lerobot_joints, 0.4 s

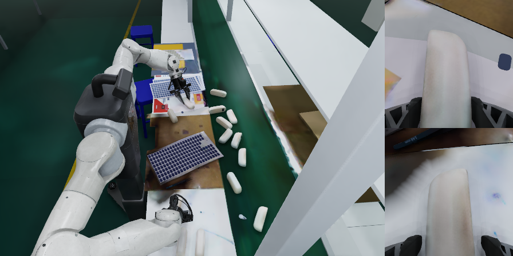R joints 7 14 -44 -126 25 7 42, 211 -219 23, 10 60 -79, 99 -17 0, 52. L joints -2 3 38 -64 -48 -21 -64, 288 525 22, 31 -51 -80, -86 -51 0, 37. Camera 245 -683 995, 5 70 -71, 100 -7 0
{"right_j1.pos": 6.8, "right_j2.pos": 14.2, "right_j3.pos": -44.4, "right_j4.pos": -125.9, "right_j5.pos": 24.6, "right_j6.pos": 7.4, "right_j7.pos": 41.9, "right_grip.pos": 63, "left_j1.pos": -2.2, "left_j2.pos": 3.4, "left_j3.pos": 37.8, "left_j4.pos": -64.4, "left_j5.pos": -48.0, "left_j6.pos": -21.2, "left_j7.pos": -63.6, "left_grip.pos": 45}

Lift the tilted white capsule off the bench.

{"right_j1.pos": 7.3, "right_j2.pos": 19.1, "right_j3.pos": -39.4, "right_j4.pos": -127.9, "right_j5.pos": 24.1, "right_j6.pos": 8.7, "right_j7.pos": 48.3, "right_grip.pos": 63, "left_j1.pos": -4.8, "left_j2.pos": 7.1, "left_j3.pos": 33.2, "left_j4.pos": -67.5, "left_j5.pos": -44.5, "left_j6.pos": -17.3, "left_j7.pos": -67.3, "left_grip.pos": 27}
